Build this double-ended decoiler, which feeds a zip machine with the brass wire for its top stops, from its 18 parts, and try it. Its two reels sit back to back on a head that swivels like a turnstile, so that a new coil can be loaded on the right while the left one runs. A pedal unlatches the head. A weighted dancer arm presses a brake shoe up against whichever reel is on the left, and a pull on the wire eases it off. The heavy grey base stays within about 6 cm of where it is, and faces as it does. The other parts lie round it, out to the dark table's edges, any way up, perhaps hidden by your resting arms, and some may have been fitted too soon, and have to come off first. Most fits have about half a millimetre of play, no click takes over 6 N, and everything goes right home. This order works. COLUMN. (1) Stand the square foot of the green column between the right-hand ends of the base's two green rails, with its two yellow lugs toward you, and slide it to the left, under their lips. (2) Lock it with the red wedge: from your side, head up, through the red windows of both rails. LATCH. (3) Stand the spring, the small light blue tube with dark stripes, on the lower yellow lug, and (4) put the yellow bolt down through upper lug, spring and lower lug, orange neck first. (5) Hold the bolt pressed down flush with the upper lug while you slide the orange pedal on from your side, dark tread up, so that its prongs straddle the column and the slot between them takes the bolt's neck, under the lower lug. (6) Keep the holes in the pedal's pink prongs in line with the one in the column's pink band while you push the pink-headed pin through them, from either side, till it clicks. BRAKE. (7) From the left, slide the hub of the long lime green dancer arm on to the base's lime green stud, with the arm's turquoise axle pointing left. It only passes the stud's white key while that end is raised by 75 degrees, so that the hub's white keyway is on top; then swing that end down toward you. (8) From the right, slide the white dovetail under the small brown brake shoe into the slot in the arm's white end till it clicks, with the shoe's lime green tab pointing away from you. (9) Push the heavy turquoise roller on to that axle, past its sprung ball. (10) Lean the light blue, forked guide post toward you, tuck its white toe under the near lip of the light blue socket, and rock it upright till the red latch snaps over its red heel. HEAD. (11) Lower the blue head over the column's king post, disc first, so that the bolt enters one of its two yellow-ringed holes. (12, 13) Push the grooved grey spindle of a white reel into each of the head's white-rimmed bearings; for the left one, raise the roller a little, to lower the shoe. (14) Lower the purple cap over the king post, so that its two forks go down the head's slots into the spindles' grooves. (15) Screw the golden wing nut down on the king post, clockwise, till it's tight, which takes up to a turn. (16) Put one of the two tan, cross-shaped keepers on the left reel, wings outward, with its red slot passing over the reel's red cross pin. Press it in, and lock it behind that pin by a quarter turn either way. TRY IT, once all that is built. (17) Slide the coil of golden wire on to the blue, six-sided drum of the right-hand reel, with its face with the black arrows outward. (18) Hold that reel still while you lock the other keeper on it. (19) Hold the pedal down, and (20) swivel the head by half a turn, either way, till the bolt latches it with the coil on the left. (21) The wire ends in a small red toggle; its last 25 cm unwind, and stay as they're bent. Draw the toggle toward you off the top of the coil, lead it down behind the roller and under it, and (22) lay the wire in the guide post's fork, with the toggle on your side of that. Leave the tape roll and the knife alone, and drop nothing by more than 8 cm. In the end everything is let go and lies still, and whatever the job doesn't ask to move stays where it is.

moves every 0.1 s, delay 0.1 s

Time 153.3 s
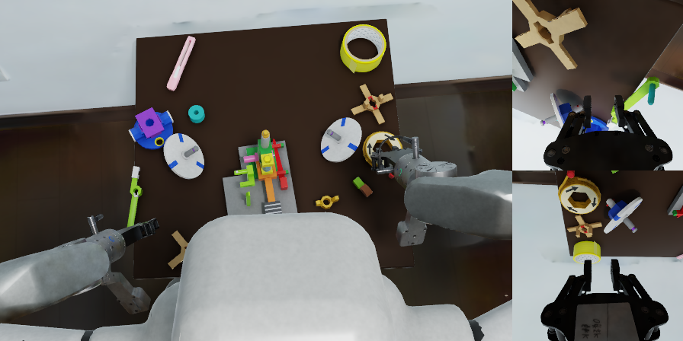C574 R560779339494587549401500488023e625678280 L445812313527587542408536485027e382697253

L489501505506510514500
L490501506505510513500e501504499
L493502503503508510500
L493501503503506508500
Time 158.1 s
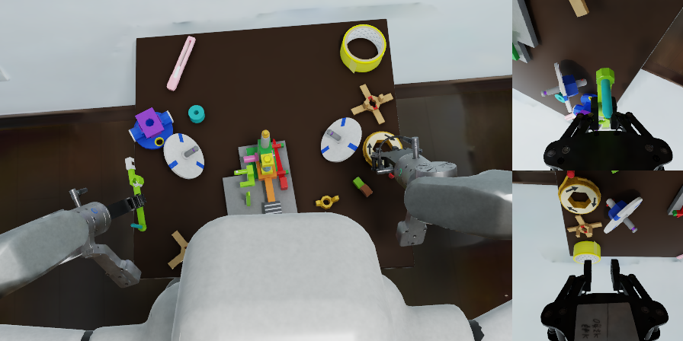C574 R560779339494587549401500488022e625678280 L444802323537583541417550475011e380694252

L511482504493491486490
L512483505492491486490
L513484504492491486490
L514485506492491486490
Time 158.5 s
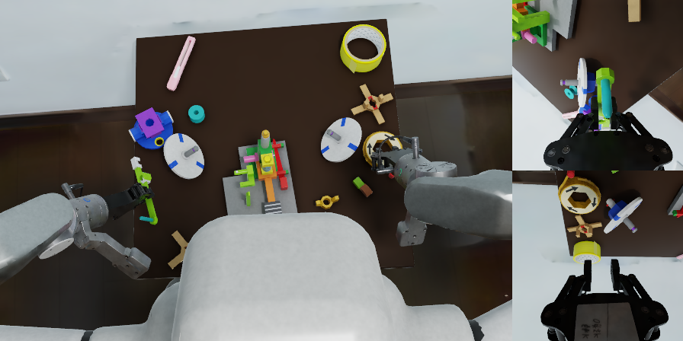C574 R560779339494587549401500488022e625678280 L449796324549579538432561460011e380692251

L514487505491491486490
L515488506491491486490
L517489505491492486490
L518490505490493486490
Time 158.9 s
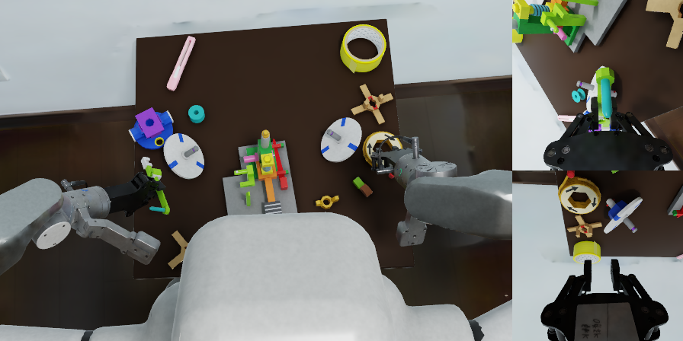C574 R560779339494587549401500488022e625678280 L455791325560572535453567443011e380693252

L519492505489493487490
L519493506489493487490
L520493505489493487490
L519496505489493487490
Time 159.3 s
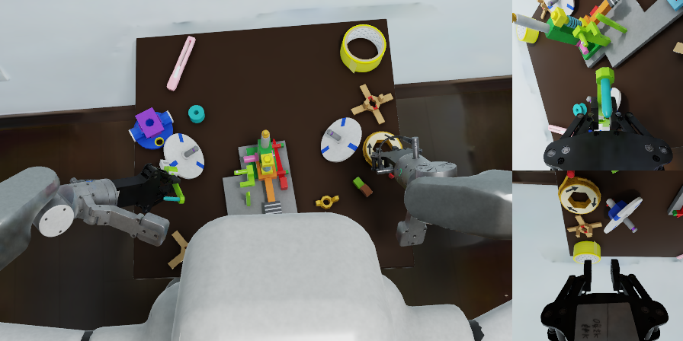C574 R560779339494587549401500488022e625678280 L463787327571563531474564428011e381697254

L520496505488494487490
L520499504487494487490
L520499505488495487490
L520501505487495487490
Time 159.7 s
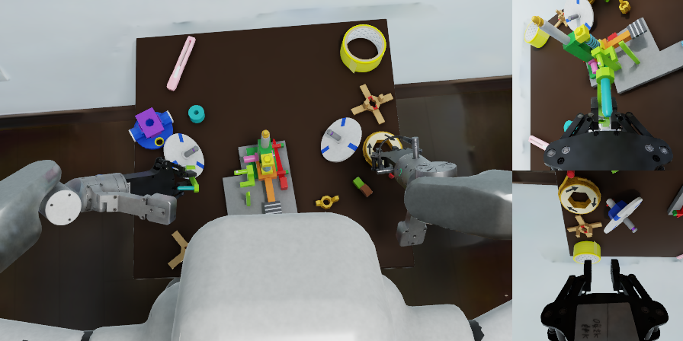C574 R560779339494587549401500488022e625678280 L471786329580553528494553416011e384702258

L520502505487495487490
L519505504487496488490
L516507502488497490490e514520504
L512506501491498493490e512517502
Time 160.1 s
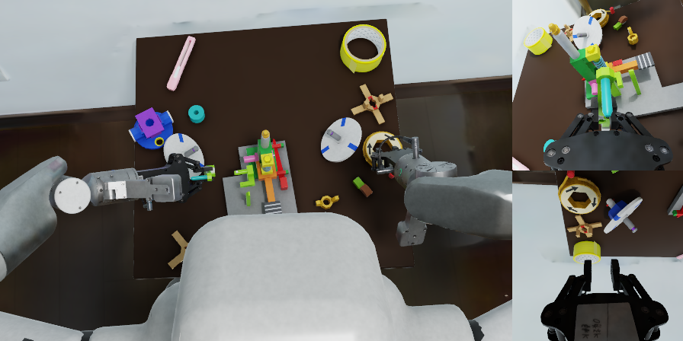C574 R560779339494587549401500488022e625678280 L479786331587542524508536407011e389709261

L510505502495498496490
L508505502498499498490
L507504500498500498490
L507504500498500498490
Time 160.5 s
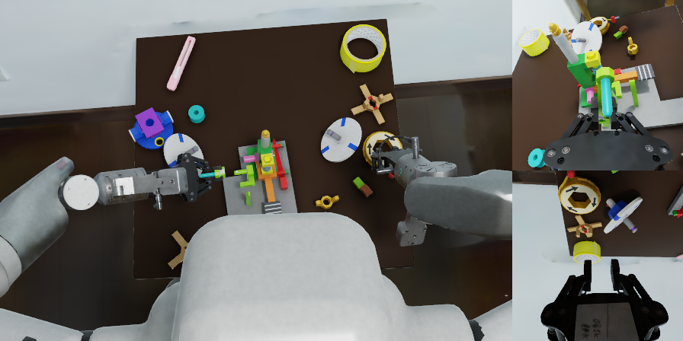C574 R560779339494587549401500488022e625678280 L483788332589538523512529405011e393714262

L507504500498500498490
L507504499497500498490
L505504499
L502502499
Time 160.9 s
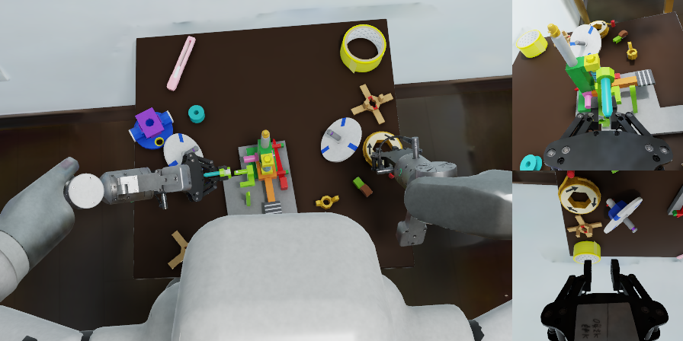C574 R560779339494587549401500488022e625678280 L486790332590536523513526404011e394716263

hold
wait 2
L503501499
L504501499500500502490
L505500500
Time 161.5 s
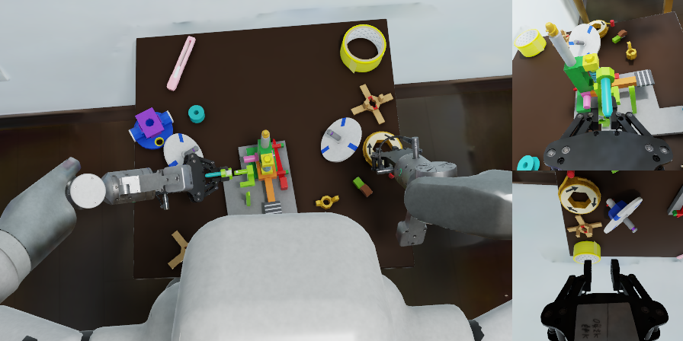C574 R560779339494587549401500488022e625678280 L486790332590538522513526404012e395716263

L505498500
L504500500
L505499500
L506499500
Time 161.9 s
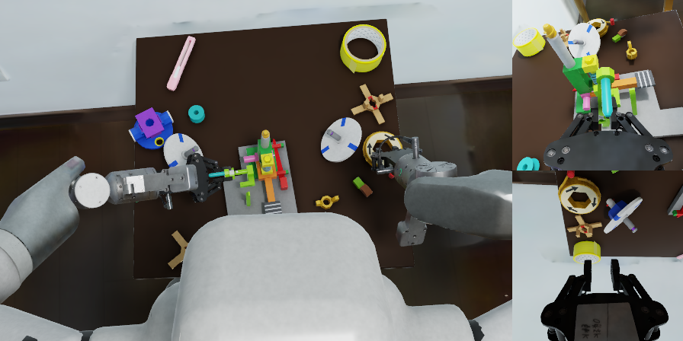C574 R560779339494587549401500488022e625678280 L487790332590538523513526404012e395716264

L506499500
L508499500
L500500500
L500500500
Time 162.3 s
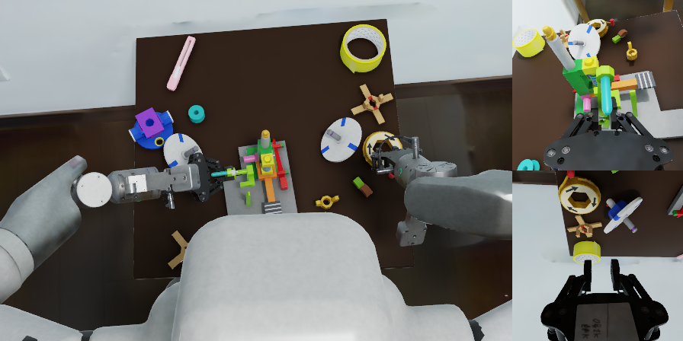C574 R560779339494587549401500488022e625678280 L488790332590538522513526404012e395717264

hold
hold
hold
L500500499500500498490
L500499498501501495490
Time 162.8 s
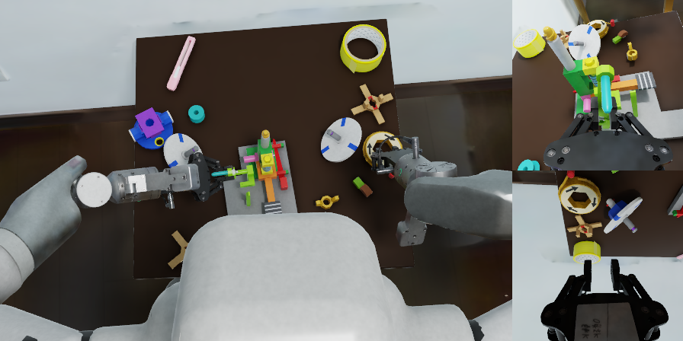C574 R560779339494587549401500488022e625678280 L488790332590538522513526404012e395717264

L501500499501501497490
L503500500
L506499500
L507499500
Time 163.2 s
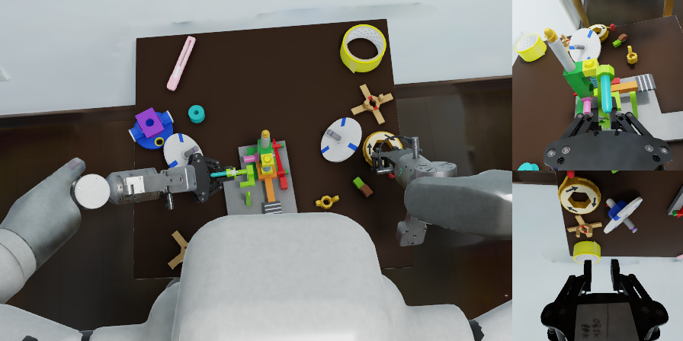C574 R560779339494587549401500488022e625678280 L488790332591535522513527404011e396718264

L500500500
L500500500
hold
hold
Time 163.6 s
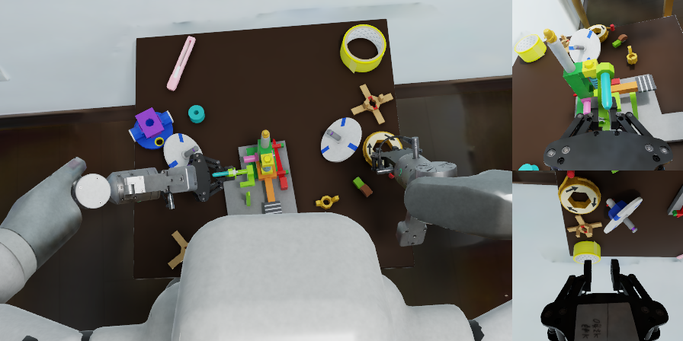C574 R560779339494587549401500488022e625678280 L488790332591535522513527404012e396718264

hold
L499499500500500498490
L498498500500500496490
L499499499500500497490
L501500500
L503499501
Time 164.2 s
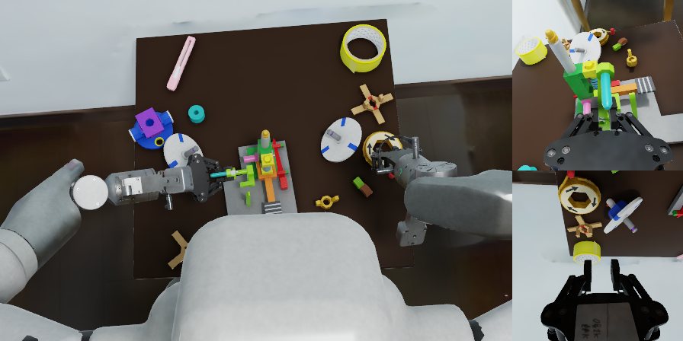C574 R560779339494587549401500488022e625678280 L488790332592532522514526404012e397718264

L504499500
L505499500
L506499500
L507499501
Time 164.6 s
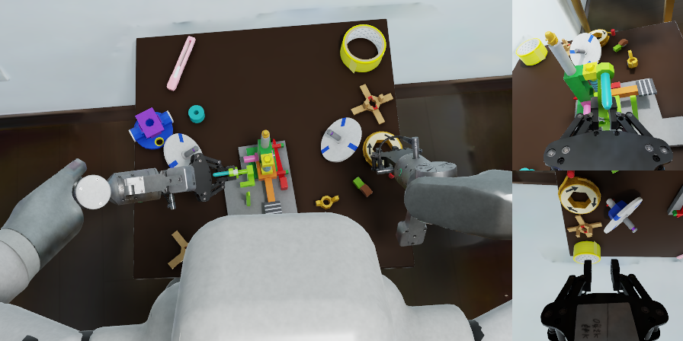C574 R560779339494587549401500488022e625678280 L489790332592531522514526404012e397719264

L507499501
L506499500
L506499500
L507499500
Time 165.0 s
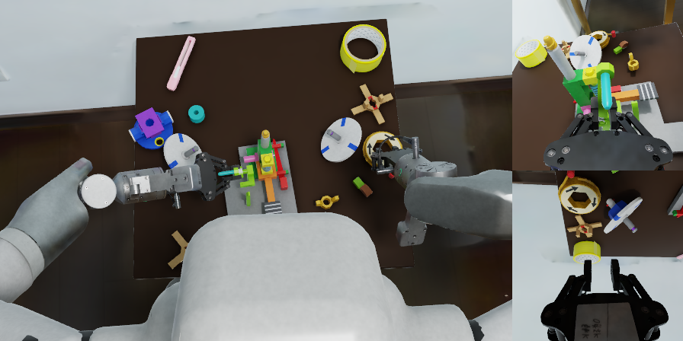C574 R560779339494587549401500488022e625678280 L491790333592531522514526404012e398720265

L507499500
L504499500
L502499500
hold
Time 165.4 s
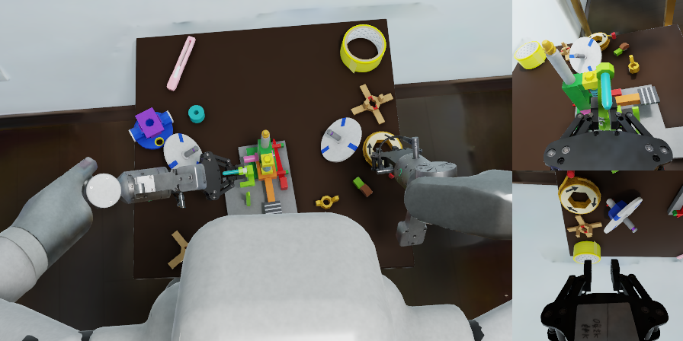C574 R560779339494587549401500488022e625678280 L493790333592531522514526404012e399720265

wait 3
L500501498508500500490
L500502495515500501490
L500503495516499501490
L500503495516500501490
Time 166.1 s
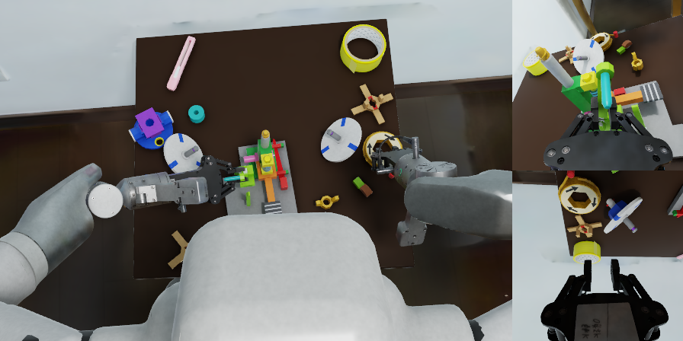C574 R560779339494587549401500488022e625678280 L494790332592529526513540409011e399721264

L500502497509500501490
hold
hold
hold
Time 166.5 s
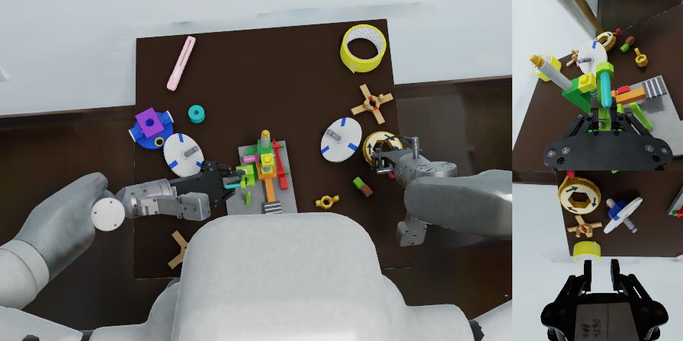C574 R560779339494587549401500488022e624678281 L494791331592527529512550414012e399721262

R498511499495496497509 L500500500500499500540
R496522499490491495509 L500500500500499500540
R494526502489489494506 L499505497500500500535
R495526503490489494500 L499511494500500500515
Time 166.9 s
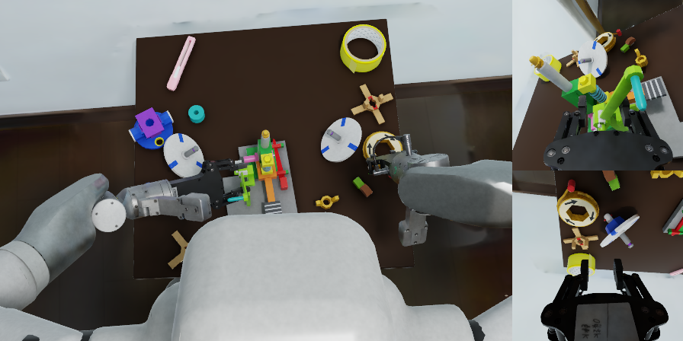C574 R559786338495592538403504477030e621679286 L494791330592527529512551415049e399722261

R494527501489489495500 L500514492
R495528499488489495500 L501514491
R495527501489489496500 L501514491
R495528501489489496500 L501514490
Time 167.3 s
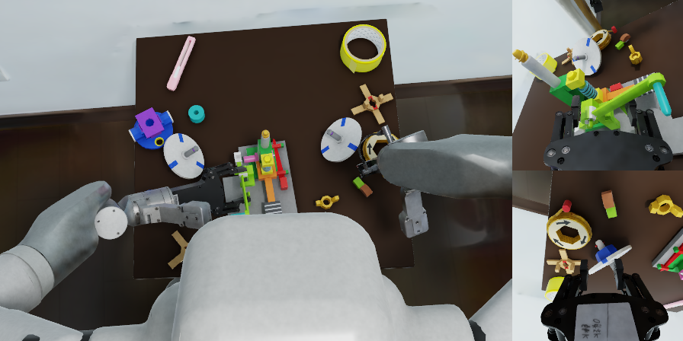C574 R556796338496597524407506463030e613681296 L494795328592527529512551415053e400723261

R495528500489488496500 L491507491
R495528500489488497500 L481499491
R496525500490490497500 L470492494
R497522501491491498500 L467488494
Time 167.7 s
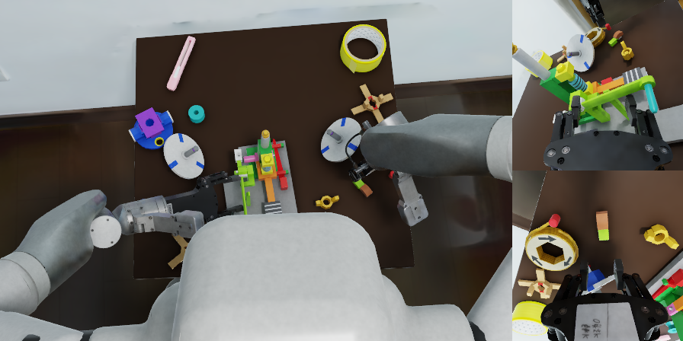C574 R554807338498600507415502447030e603685305 L490797324592527529512550414053e399722259

R497518500492492499500 L469489496
R500510501496496498500 L471487498
R500504500 L470483500
Re504506496 L471484501
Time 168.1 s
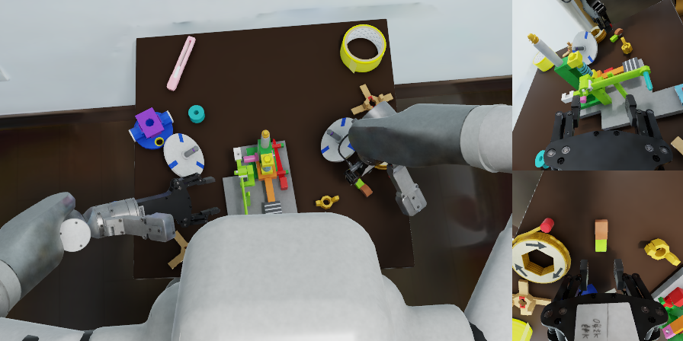C574 R553812338500600499420499440030e596688309 L478791322592527529512550414053e392715256

Re505506495 L471483502
L472482502
L473483503
L483490502
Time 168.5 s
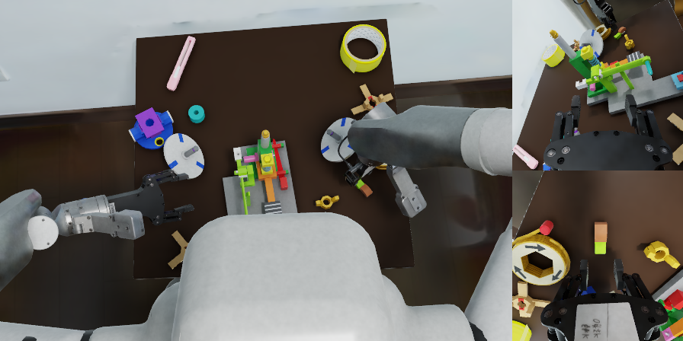C574 R553813337500600498420499439030e597689308 L467784322592527529512550414053e387708254

L487492502
L487491501
L485492501
L488493501
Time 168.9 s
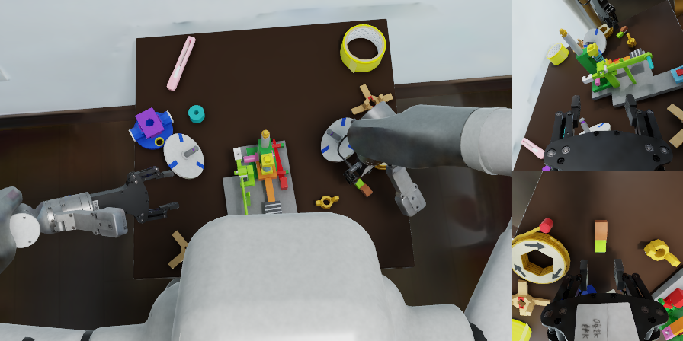C574 R553813338500600499420499439030e597689308 L461781322592527529512550414053e385704253

L491494501
L493495501
L493496501
L493496501
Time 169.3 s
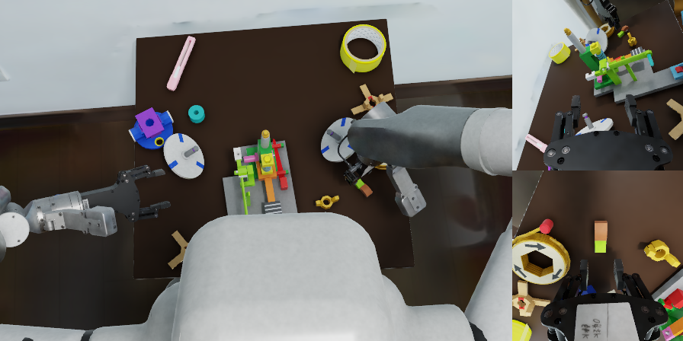C574 R553813338500600499420499439030e597689308 L458778322592527529512550414053e383702252

L492496501e499499495
L493497501e499500495
L496499501
L498500500
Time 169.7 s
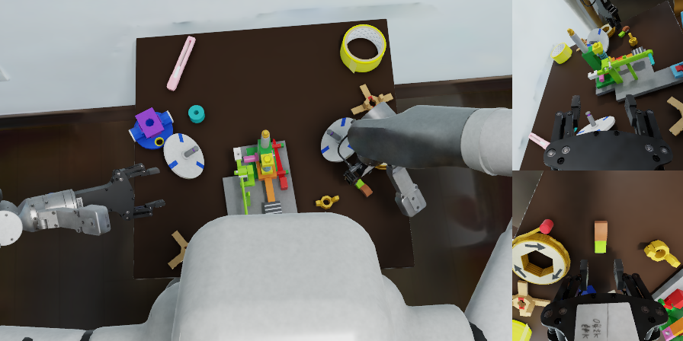C574 R553813338500600499420499439030e597689308 L456777322592527529512551415053e383702251

hold
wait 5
R500509500
R500516500501501501500
R499515498
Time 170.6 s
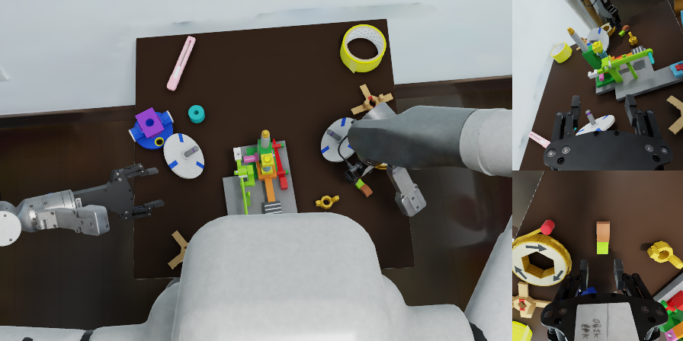C574 R553815338500600499420500440030e597690308 L455777322592527529512550415053e383701251

R500513497
R499511499
R499510499
R499509499
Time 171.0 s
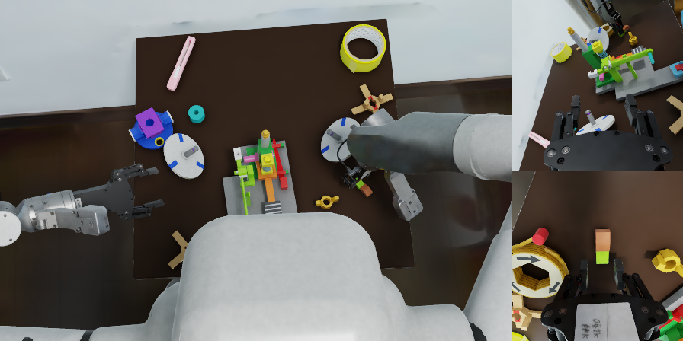C574 R553820338500600500420499440030e595694308 L455777322592527529512550415053e383701251

R499508499
R499507498
R500507499
R500506499
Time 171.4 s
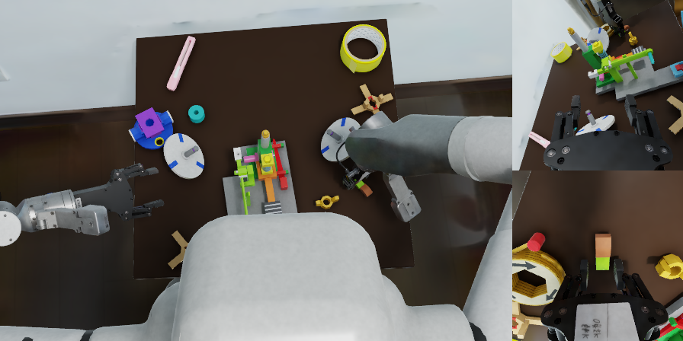C574 R553823338500600500420499440030e594696308 L455777322592527529512550415053e383701251

R500504499499500500475
R499501499499500500475
R499500499500500500485
R499500499500500500492
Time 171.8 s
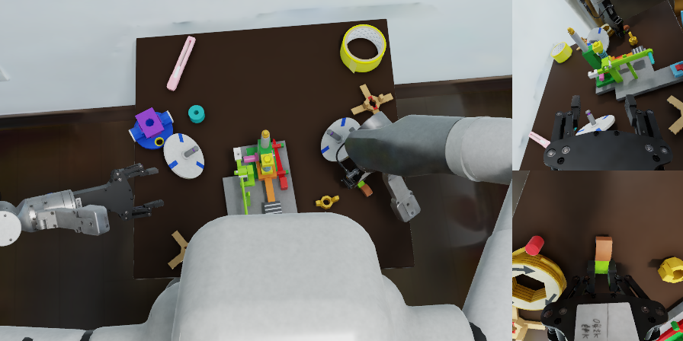C574 R553824338500600499420499440015e593696308 L455777322592527529512550415053e383701251

R498500499500500500492
R499500500500500500492
hold
R500500499
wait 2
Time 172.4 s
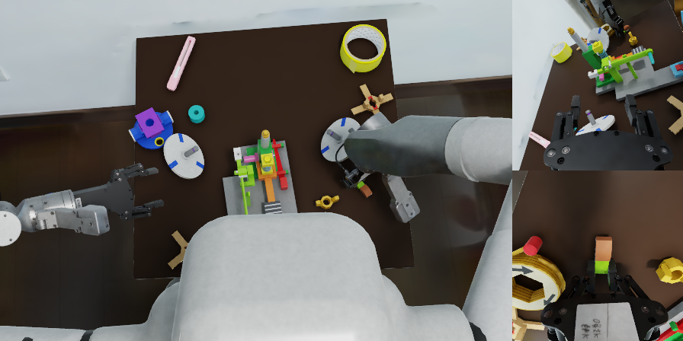C574 R553824338500600499420499440015e593696308 L455777322592527529512550415053e383701251

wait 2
R499482504500501500490
R497464506500502500490
R493450515502504500490
R491445517502505501490
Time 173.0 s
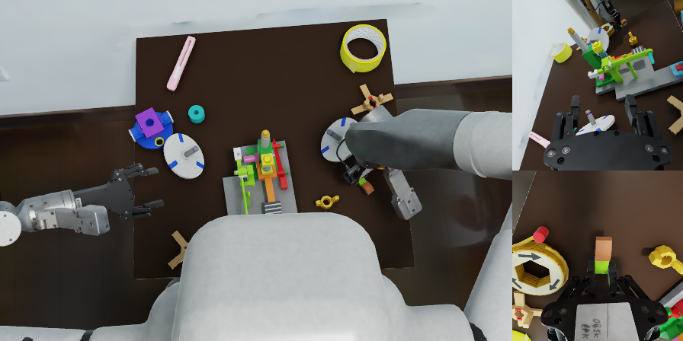C574 R553815338501600498418500443015e596691308 L455777322592527529512550415053e383701251

R488443519502505501490
R487444519503505501490
R484445520503505501490
R484445519502505500490e496465506
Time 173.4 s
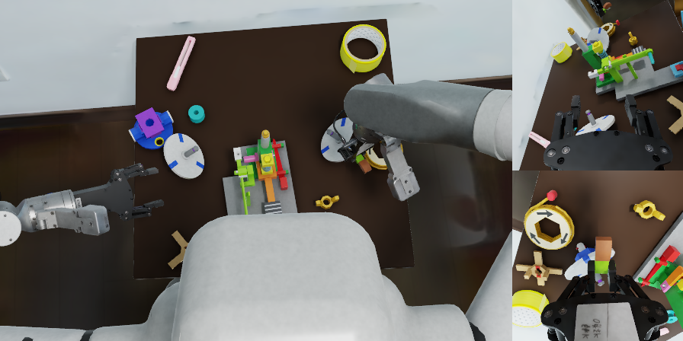C574 R548793344500600500414500450015e599680308 L455777322592527529512550415053e383701251

R481446521502505501490e491464508
R481447522503504500490
R478450521503505500490
R472451522502505500490
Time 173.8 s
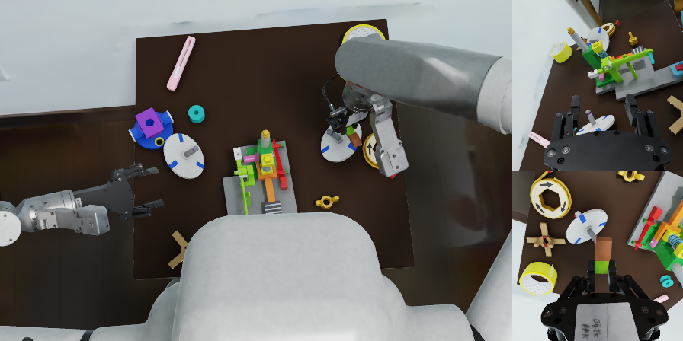C574 R539770351499600501409500459015e595666311 L455777322592527529512550415053e383701251

R467455524502505500490
R463459524503504500490
R463473520503504500490
R464484517502503500490
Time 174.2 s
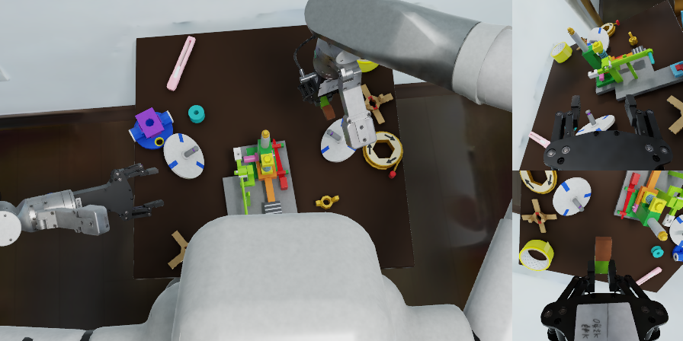C574 R527756358500600503406501465015e586659314 L455777322592527529512550415053e383701251

R466490514501503500490
R479493509
R479505505501502501490
R473514505501503501490
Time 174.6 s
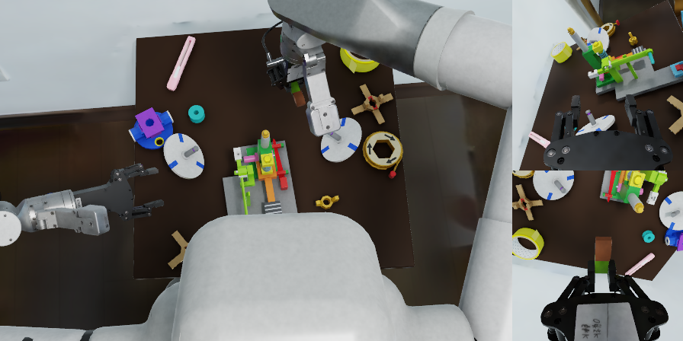C574 R516753362500600504405501469015e575658317 L455777322592527529512550415053e383701251

R467519503500503500490e468511508
R480511501e479506505
R485516499501502500490
R484526499501504500490
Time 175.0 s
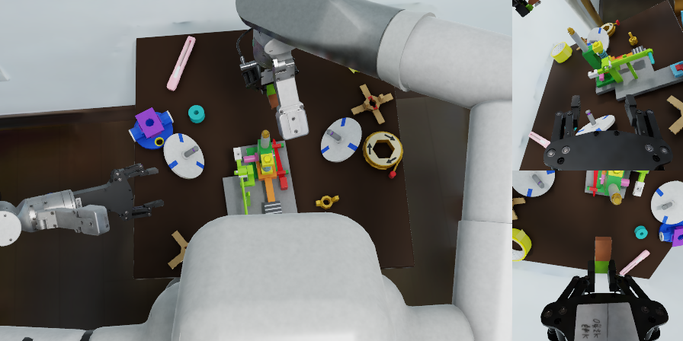C574 R506758363499600505404501473015e566661319 L455777322592527529512550415053e383701251

R480533495500503500490
R487521497
R490522495499502500490
R490529495500503501490
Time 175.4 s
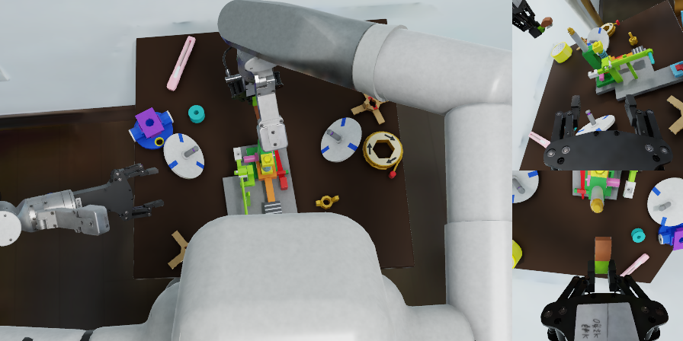C574 R500768362499600506403501477014e561668320 L455777322592527529512550415053e383701251

R488536491500503501490e492530500
R493523494e497523500
R493523492499502501490
R493528494500503500490
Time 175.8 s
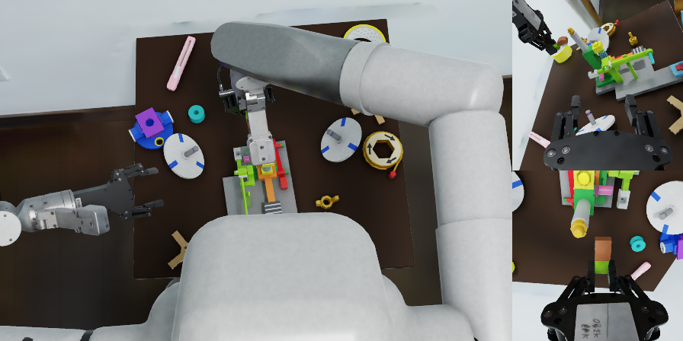C574 R497779360499600507402500481014e558677320 L455777322592527529512550415053e383701251

R493533490500503500490
R495524492
R498519493500501500490
R499517495e502518497
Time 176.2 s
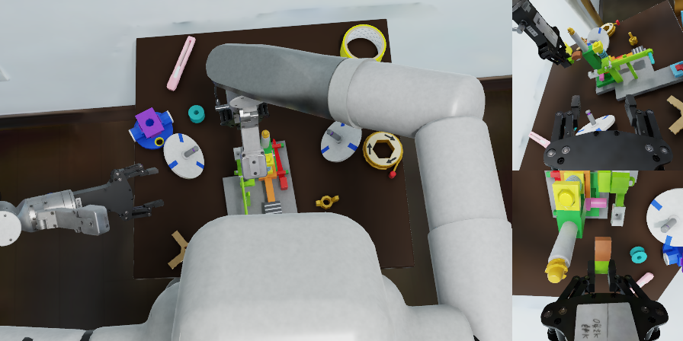C574 R495789357499600507401500484015e555683320 L455777322592527529512550415053e383701251

R500516493e503519497
R498513493499502501490
R498508497
R499506498
